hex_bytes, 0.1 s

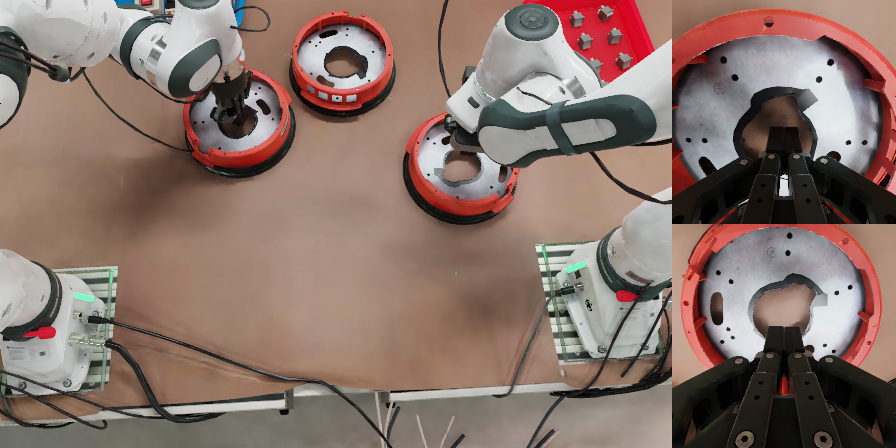R 253 978 511, -1 100 0, -99 -1 12, 0. L -209 1052 623, 0 100 0, 45 0 89, 0. Camera 1085, 0 94 34, 100 0 0

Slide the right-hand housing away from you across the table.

800800800800800800FFF800800800800800800FFF
